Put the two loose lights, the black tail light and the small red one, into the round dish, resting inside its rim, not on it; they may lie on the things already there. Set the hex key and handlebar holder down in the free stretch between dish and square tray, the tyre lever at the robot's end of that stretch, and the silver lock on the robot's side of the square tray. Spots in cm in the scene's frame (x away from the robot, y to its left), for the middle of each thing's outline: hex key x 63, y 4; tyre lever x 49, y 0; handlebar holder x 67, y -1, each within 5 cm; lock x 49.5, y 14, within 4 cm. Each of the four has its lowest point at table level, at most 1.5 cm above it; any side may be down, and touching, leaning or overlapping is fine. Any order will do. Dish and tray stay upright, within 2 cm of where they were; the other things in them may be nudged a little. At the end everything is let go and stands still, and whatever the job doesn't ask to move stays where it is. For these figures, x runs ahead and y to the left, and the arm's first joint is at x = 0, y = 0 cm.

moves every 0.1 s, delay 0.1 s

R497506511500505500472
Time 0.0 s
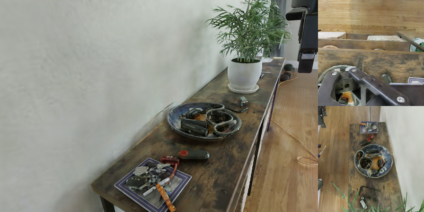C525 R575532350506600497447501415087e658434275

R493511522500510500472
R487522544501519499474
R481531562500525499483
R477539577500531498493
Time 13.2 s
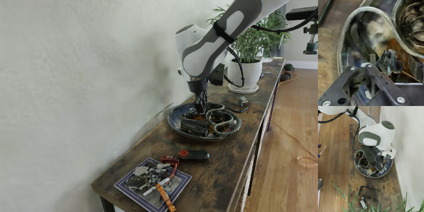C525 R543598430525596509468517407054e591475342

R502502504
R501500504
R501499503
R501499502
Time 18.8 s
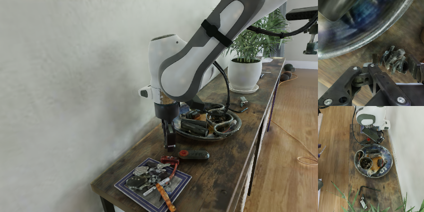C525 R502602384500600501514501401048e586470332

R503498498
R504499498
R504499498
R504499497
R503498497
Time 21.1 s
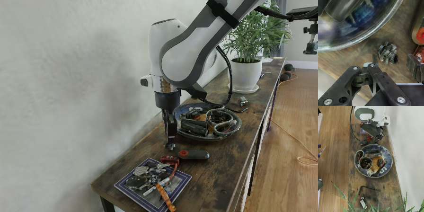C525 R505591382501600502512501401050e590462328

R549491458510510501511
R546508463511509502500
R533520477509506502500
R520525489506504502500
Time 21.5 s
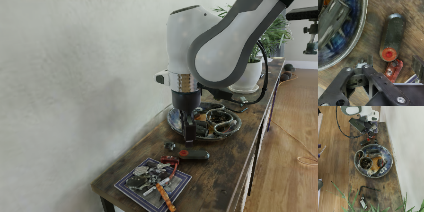C525 R518588369502600508503508400062e596450318

R507522499504502502500
R499519506504501502500
R493513508504500503500
R491510507504500503500
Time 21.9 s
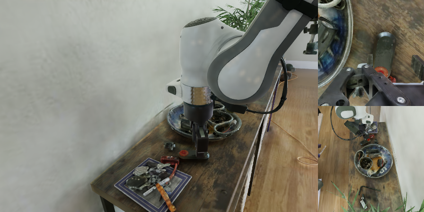C525 R524593366503600509501509400062e597449317

R490508506504500502500
R490506506503499502500
R490506506503499502500
R490506506503499502500
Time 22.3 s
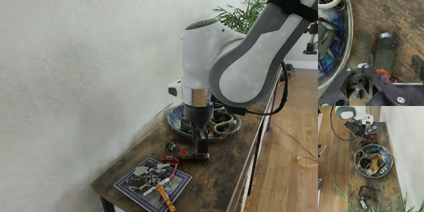C525 R524594367502599510501510400062e596450317

R491506505503500502500
R493505504
R495503504
R496500503
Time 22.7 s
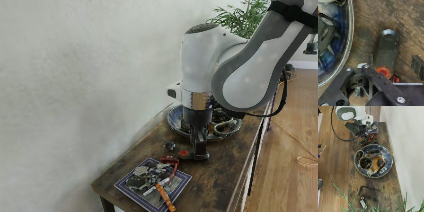C525 R522595367501599512501512401062e595451318

R497499503
R498498502
hold
hold
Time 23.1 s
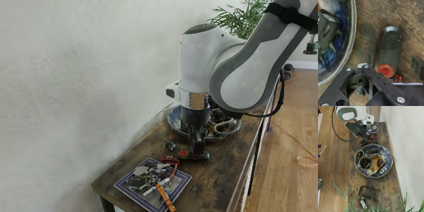C525 R521595368500599513501513401062e595451318

R502500499
R502500499
R502500499
R502500499
R502500499
R502500499
R502500499
R501506500497505499494
R501512502495510499494
R500518503495509500500
R498522504496506501500
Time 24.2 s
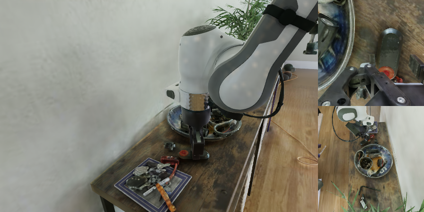C525 R522597368501599512497512401056e594452319

R497520503497504501500
R495517502498503501500
R493511502498502502500
R493505502499502503500
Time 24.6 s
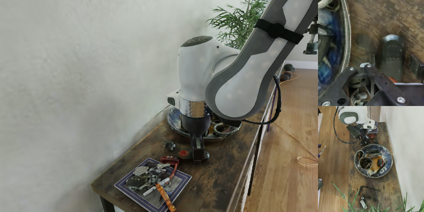C525 R523602369504599510494510401056e592455321

R493502502499502503500
R493501502499502503500
R494501502499501503500
R494501502499501503500
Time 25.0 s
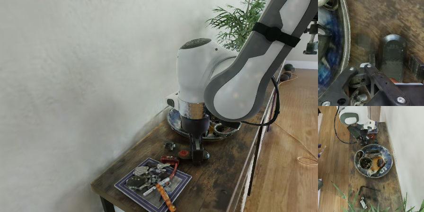C525 R523603369504599510494510401056e591456321

R495501501499501503460
R497501501499501502460
R498501500499500501460
R499501500499499500460
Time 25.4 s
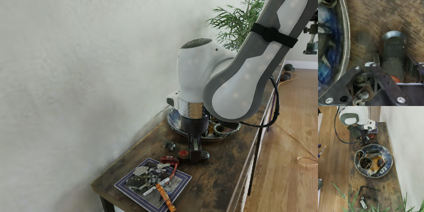C525 R521603369502600509491509401042e591456321

R500501499499499500461
R500500499499499500461
R500501499500499500461
hold
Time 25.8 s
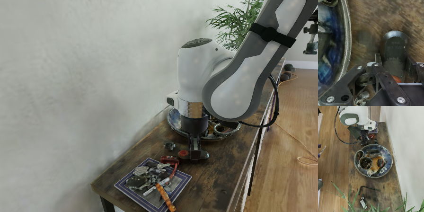C525 R521603370501600509492509401039e591456322

hold
hold
R500486498
R500472496
R501451497
